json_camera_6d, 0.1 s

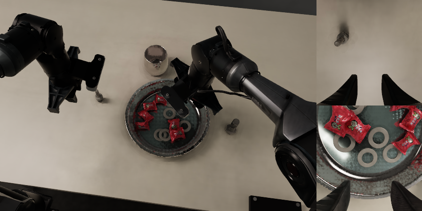R 81 -23 725, -8 32 94, -63 -75 20, 45. L -208 -31 686, 0 43 90, -17 89 -42, 27. Camera 741, 0 -42 -91
{"right": {"position": [0.081, -0.023, 0.725], "rotation": [-0.773, 0.578, -0.262, -0.630, -0.751, 0.200], "gripper": 0.045}, "left": {"position": [-0.208, -0.031, 0.686], "rotation": [0.986, 0.152, -0.072, -0.169, 0.890, -0.423], "gripper": 0.027}}

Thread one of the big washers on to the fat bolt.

{"right": {"position": [0.074, -0.008, 0.748], "rotation": [-0.657, 0.686, -0.312, -0.754, -0.604, 0.258], "gripper": 0.044}, "left": {"position": [-0.208, -0.031, 0.686], "rotation": [0.986, 0.152, -0.072, -0.168, 0.890, -0.423], "gripper": 0.027}}
